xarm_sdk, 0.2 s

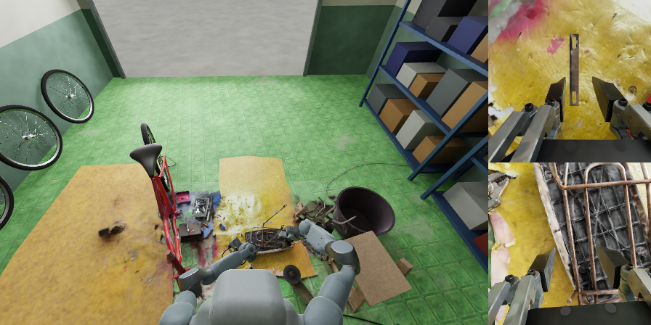R 517 -230 107, 5 45 -89, 99 -11 -1, 53. L 492 84 52, 33 31 -89, 69 -72 0, 32. Camera -42 2 1548, 67 0 -74, -1 -100 -1
right.set_servo_cartesian([516.8, -230.4, 106.8, -179.6, -26.8, 83.3])
right.set_gripper_position(443)
left.set_servo_cartesian([491.7, 84.4, 51.5, -179.9, -26.9, 43.6])
left.set_gripper_position(271)

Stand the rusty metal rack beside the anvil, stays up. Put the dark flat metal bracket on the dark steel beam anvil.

right.set_servo_cartesian([531.6, -231.5, 107.7, -180.0, -26.5, 84.3])
right.set_gripper_position(452)
left.set_servo_cartesian([483.9, 76.2, 46.4, -179.8, -26.2, 42.0])
left.set_gripper_position(274)
